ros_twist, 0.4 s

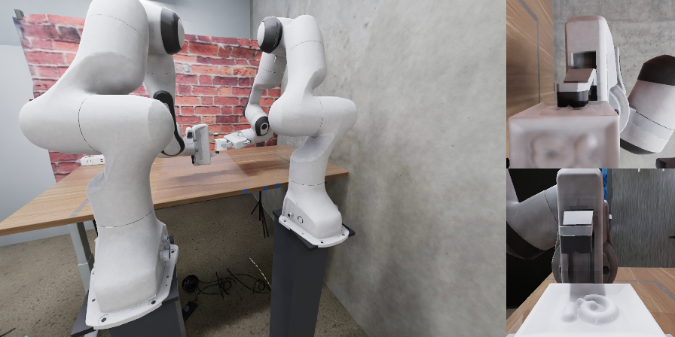R 499 -107 166, 0 99 -17, 100 0 -1, 51. L 493 -74 172, 0 -100 1, -2 1 100, 78. Camera -458 138 382, 86 -38 -34, -40 -92 0

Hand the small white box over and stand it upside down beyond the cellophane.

right_twist: {linear: {x: 0.000, y: 0.000, z: 0.000}, angular: {x: 0.00, y: 0.00, z: 0.00}}
right_gripper: {position: 0.046}
left_twist: {linear: {x: 0.000, y: -0.016, z: -0.001}, angular: {x: 0.00, y: 0.00, z: 0.00}}
left_gripper: {position: 0.078}
